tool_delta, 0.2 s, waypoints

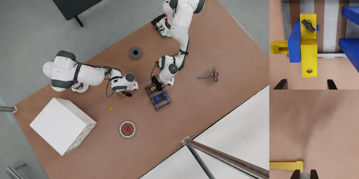R -103 1387 209, -17 97 -19, 80 2 -60, 15. L 156 1296 262, -25 95 -17, 44 -4 -90, 52. Camera 1466, -1 98 18, 100 1 0

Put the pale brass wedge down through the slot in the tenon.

R519522504490488442486 L500500500501501499501
